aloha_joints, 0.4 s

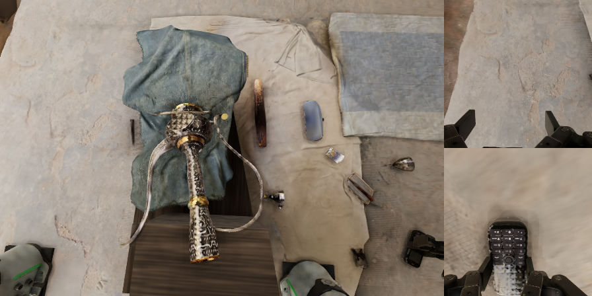R joints -22 16 -42 -150 1 149 -40, 126 -828 18, -23 11 -97, -42 -91 0, 46. L joints 4 -64 7 -162 2 125 7, 345 528 381, 46 -1 -89, 0 -100 1, 88. Camera 297 -196 685, 20 3 -98, 5 -100 -2
[0.065, -1.121, 0.115, -2.835, 0.039, 2.174, 0.115, 1.00, -0.383, 0.274, -0.725, -2.614, 0.023, 2.605, -0.690, 0.52]

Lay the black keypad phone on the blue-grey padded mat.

[0.065, -1.121, 0.115, -2.835, 0.039, 2.174, 0.115, 1.00, -0.313, 0.073, -0.835, -2.627, -0.193, 2.456, -0.546, 0.07]
